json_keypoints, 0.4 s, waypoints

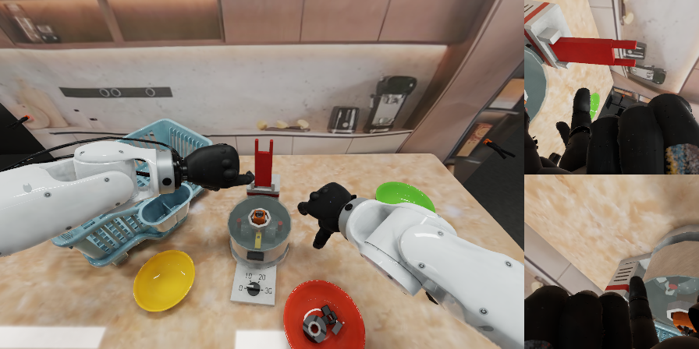R 449 -141 156, -1 7 -100, -97 -23 -1, 70, tips -30 -111 192, -23 -190 192, -10 -141 106, 3 -138 95, 18 -131 88. L 531 73 251, 49 -9 -87, 27 -93 25, 62, tips -24 117 187, -19 194 186, -14 141 92, 4 140 85, 17 139 82. Camera 170 -9 615, 70 1 -71, 1 -100 0
{"right": {"points": [449.8, -149.6, 275.4, 492.6, -130.5, 156.2, 405.4, -151.4, 155.2], "thumb": [-29.9, -111.3, 192.1], "index": [-22.9, -189.5, 191.7], "middle": [-9.5, -140.5, 106.0], "ring": [3.0, -137.5, 94.9], "little": [18.4, -130.7, 87.8]}, "left": {"points": [471.8, 83.6, 355.6, 541.7, 35.0, 261.6, 519.5, 111.5, 241.4], "thumb": [-24.2, 117.0, 187.1], "index": [-18.9, 193.6, 185.9], "middle": [-14.4, 140.5, 92.0], "ring": [3.7, 140.1, 85.0], "little": [17.2, 139.1, 81.6]}}

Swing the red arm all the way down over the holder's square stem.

{"right": {"points": [404.0, -304.2, 227.8, 447.5, -280.3, 109.3, 356.9, -296.0, 108.6], "thumb": [-29.6, -111.4, 192.1], "index": [-22.7, -189.3, 191.7], "little": [18.3, -130.8, 87.6]}, "left": {"points": [490.8, 17.5, 375.3, 578.6, -32.4, 297.5, 580.4, 53.6, 292.0], "thumb": [-23.4, 117.7, 187.0], "index": [-18.1, 192.8, 185.7], "middle": [-14.5, 140.6, 91.9]}}
